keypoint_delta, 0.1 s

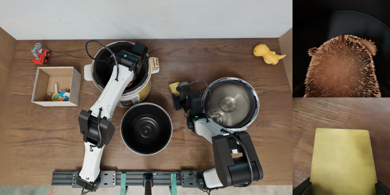R 158 826 257, -25 65 71, 95 2 32, 52. L -119 730 323, -34 90 26, 61 0 79, 67. Camera 858, -1 96 27, 100 1 0

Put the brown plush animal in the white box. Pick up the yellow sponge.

R500500500508500502492500497 L499500499497500496503500504
